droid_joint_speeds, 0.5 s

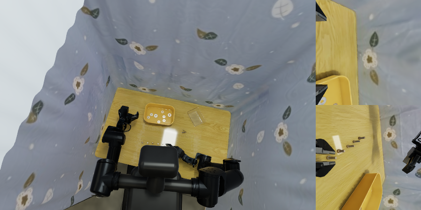R joints -19 -49 97 -83 -27 -35 -14, 227 -70 37, 47 81 -35, 87 -50 2, 14. L joints 13 10 -1 -123 7 54 -6, 458 219 161, 80 -15 -58, -18 -98 1, 107. Camera 64 6 1420, 34 1 -94, 8 -100 2

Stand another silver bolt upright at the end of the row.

[-0.55, -0.20, -0.01, -0.75, -0.33, 1.32, 0.21, 0.86, 0.00, 0.00, 0.00, 0.00, 0.00, 0.00, 0.00, 0.00]
